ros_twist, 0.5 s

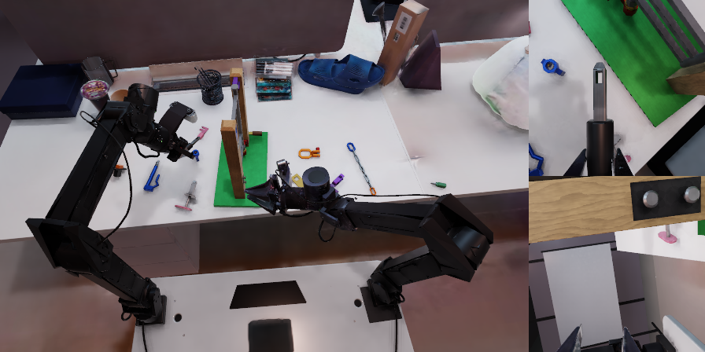R 235 27 157, 30 93 -20, -14 -16 -98, 23. L 354 196 205, 30 -32 -90, -63 -77 6, 15. Camera -145 8 863, 52 -3 -85, -8 -100 -2

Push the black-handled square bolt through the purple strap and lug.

right_twist: {linear: {x: 0.001, y: 0.000, z: 0.004}, angular: {x: 0.01, y: -0.01, z: 0.00}}
right_gripper: {position: 0.024}
left_twist: {linear: {x: -0.240, y: -0.104, z: -0.021}, angular: {x: -0.28, y: 0.06, z: 0.19}}
left_gripper: {position: 0.000}
